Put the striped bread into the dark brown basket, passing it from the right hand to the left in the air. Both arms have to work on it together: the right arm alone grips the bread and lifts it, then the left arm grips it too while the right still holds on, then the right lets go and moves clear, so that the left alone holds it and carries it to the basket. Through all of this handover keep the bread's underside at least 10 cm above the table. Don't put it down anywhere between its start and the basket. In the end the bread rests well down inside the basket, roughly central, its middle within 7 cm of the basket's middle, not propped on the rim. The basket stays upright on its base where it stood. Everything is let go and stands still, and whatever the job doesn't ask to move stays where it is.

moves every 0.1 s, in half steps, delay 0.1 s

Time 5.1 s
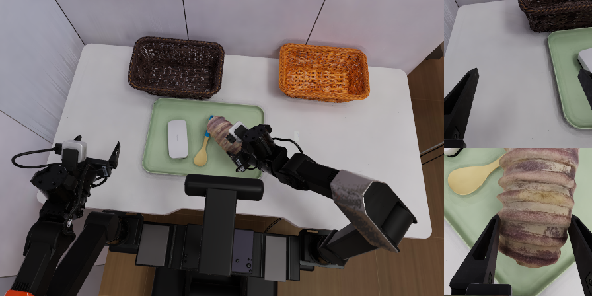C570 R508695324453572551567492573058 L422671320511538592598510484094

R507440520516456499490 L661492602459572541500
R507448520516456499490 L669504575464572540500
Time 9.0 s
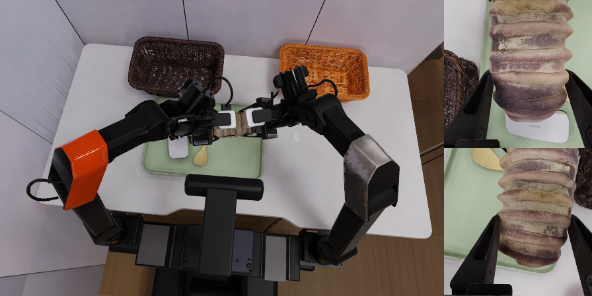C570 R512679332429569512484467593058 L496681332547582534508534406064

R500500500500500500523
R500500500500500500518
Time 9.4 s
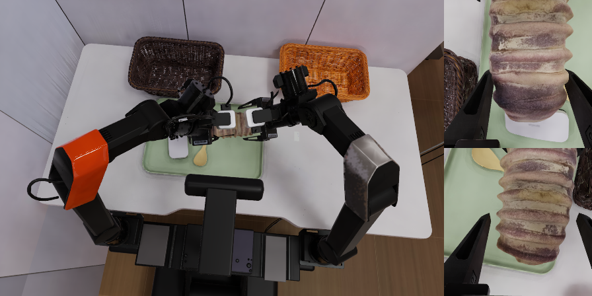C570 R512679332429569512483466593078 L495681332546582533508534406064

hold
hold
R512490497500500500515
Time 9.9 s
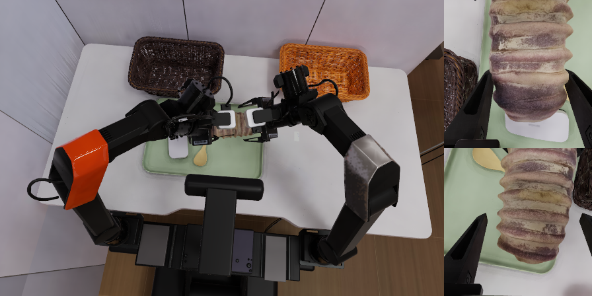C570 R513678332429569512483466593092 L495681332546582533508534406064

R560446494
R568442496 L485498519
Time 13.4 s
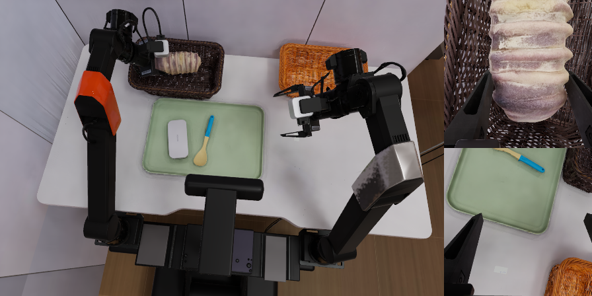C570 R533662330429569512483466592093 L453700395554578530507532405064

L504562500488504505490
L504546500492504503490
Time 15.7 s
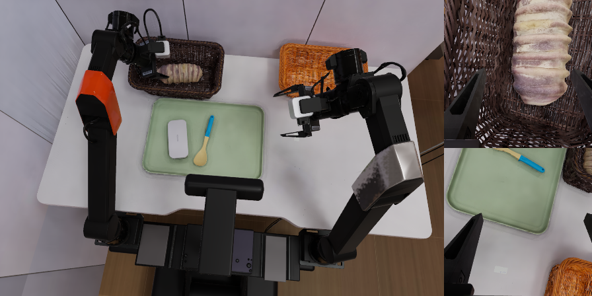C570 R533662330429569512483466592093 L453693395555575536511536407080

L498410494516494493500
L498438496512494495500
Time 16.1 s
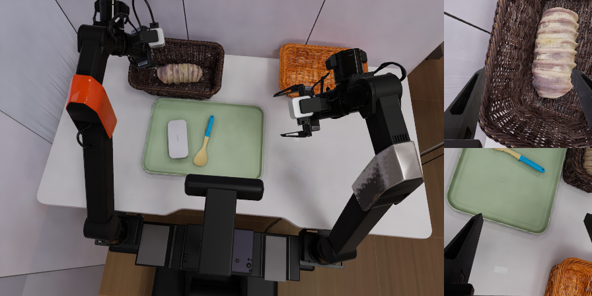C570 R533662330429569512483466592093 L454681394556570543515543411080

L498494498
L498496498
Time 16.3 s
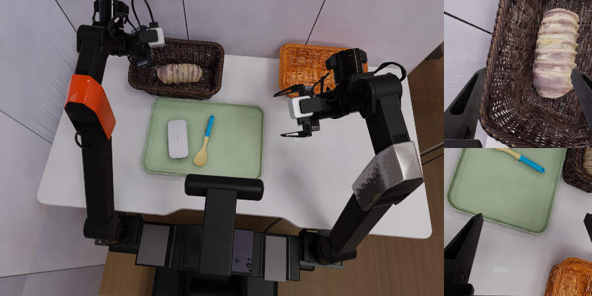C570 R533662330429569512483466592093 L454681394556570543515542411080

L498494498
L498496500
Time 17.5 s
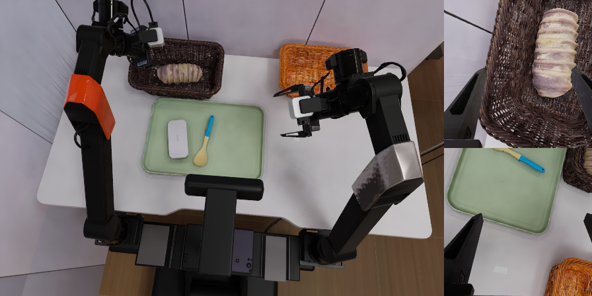C570 R533662330429569512483466592093 L453680394556570544516543411080

hold
hold
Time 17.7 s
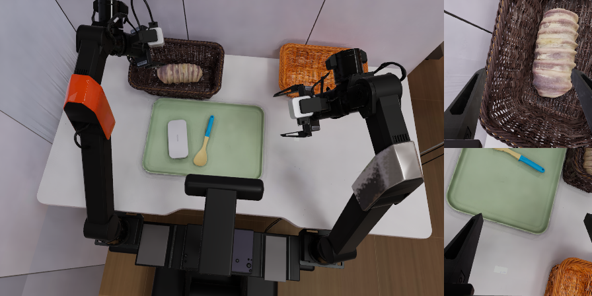C570 R533662330429569512483466592093 L453680394556570544516543411080

done
